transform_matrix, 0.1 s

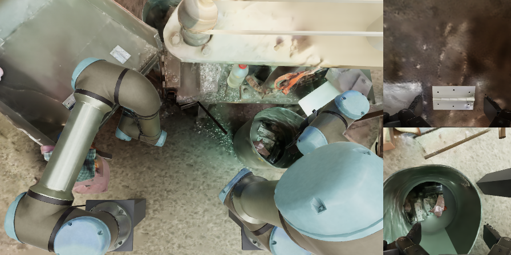R 288 -389 462, -15 7 -99, -76 63 16, 87. L 534 266 12, 24 9 -97, -34 94 0, 86. Camera 158 4 1351, 19 -2 -98, 0 -100 2
right matrix: -0.630 -0.762 -0.149 0.288 -0.775 0.628 0.065 -0.389 0.044 0.157 -0.987 0.462; gripper: 0.087
left matrix: -0.909 -0.343 0.238 0.534 -0.332 0.939 0.086 0.266 -0.253 -0.001 -0.967 0.012; gripper: 0.086

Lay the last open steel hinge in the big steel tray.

right matrix: -0.630 -0.762 -0.148 0.288 -0.775 0.628 0.064 -0.389 0.044 0.155 -0.987 0.462; gripper: 0.088
left matrix: -0.908 -0.345 0.237 0.534 -0.334 0.939 0.085 0.267 -0.252 -0.002 -0.968 0.012; gripper: 0.083
